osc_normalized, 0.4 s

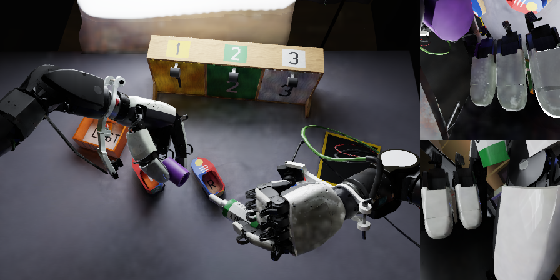R 270 -12 176, -34 54 -77, 44 -64 -64, 31, tips 40 99 68, 43 43 73, 22 73 5, 37 71 -9, 48 71 -25. L 359 120 166, -63 -78 8, 56 -52 -65, 30, tips 45 -99 70, 44 -42 73, 22 -72 11, 34 -72 -3, 47 -70 -18. Camera 173 51 726, 40 1 -92, 2 -100 0

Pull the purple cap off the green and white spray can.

[0.024, 0.109, -0.016, 0.145, -0.174, -0.026, 0.78, 0.000, 0.000, 0.000, 0.000, 0.000, 0.000, 0.000, 0.000, 0.000, 0.000, 0.000, 0.000, 0.000, 0.000, 0.000, 0.000, 0.000, 0.000, 0.000, 0.000, 0.000, 0.78, 0.000, 0.000, 0.000, 0.000, 0.000, 0.000, 0.000, 0.000, 0.000, 0.000, 0.000, 0.000, 0.000, 0.000, 0.000]
